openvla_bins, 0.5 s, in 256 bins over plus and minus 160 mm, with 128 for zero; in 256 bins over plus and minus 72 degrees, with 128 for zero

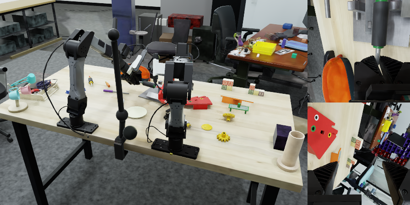R 186 -144 1356, 35 7 94, -2 -100 8, 93. L -83 -123 1570, 58 51 64, -43 86 -29, 9. Camera 740, 0 -87 -49

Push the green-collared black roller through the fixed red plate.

128 128 128 128 128 128 255 128 127 128 129 129 127 0
